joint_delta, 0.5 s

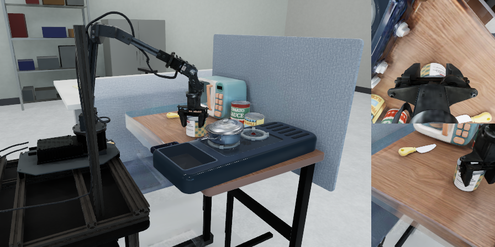R joints -20 10 17 1 61 -65, 295 -107 47, 3 -1 -100, -69 72 -3, 50. Camera -82 -849 331, 41 86 -32, 90 -43 0

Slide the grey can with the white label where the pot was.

R592563406499536579500
